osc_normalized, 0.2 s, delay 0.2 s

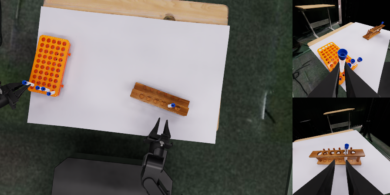R 433 -193 125, 94 -11 -32, -16 -98 -12, 27. L 512 332 153, 61 -67 -41, -74 -67 -1, 11. Camera 469 -128 1507, 4 1 -100, 12 -99 0

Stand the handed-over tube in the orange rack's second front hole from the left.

[0.045, -0.009, -0.015, -0.005, -0.004, -0.004, 0.45, 0.001, -0.003, -0.044, 0.002, -0.003, 0.002, 0.91]
